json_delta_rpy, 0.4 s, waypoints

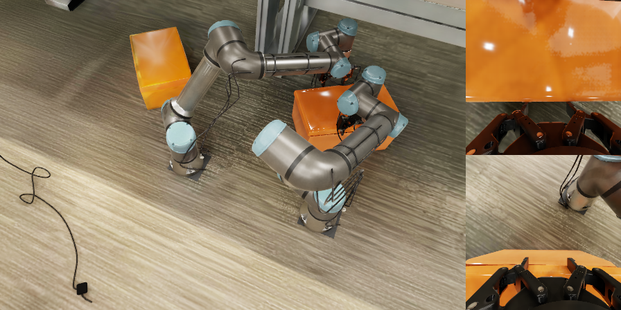R 322 -319 189, -5 -7 -100, -52 85 -4, 88. L 566 -171 173, -3 -6 -100, -52 85 -4, 88. Camera -605 -205 1298, 48 22 -85, 42 -91 0

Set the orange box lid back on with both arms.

{"right": {"position": {"x": -1.1, "y": -13.8, "z": -9.6}, "rotation": {"roll": 0.8, "pitch": -1.0, "yaw": 0.4}}, "left": {"position": {"x": -6.7, "y": -14.8, "z": -8.8}, "rotation": {"roll": 0.3, "pitch": 0.1, "yaw": 0.0}}}
